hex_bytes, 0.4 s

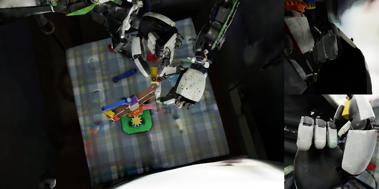R 30 766 212, 1 48 -88, -100 2 0, 14, tips 39 94 70, 40 53 75, 22 77 8, 37 76 -6, 51 75 -20. L 56 966 208, -98 19 -7, 7 -3 -100, 44, tips 44 -104 69, 42 -33 71, 27 -70 9, 41 -69 -5, 55 -66 -17. Camera 1104, 0 98 20, 100 0 0

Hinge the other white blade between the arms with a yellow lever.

800800800800800800FFF8008008008008008008008008008008008008008008007F080F85D800800800B32800800800800800800800800800800800800800800800
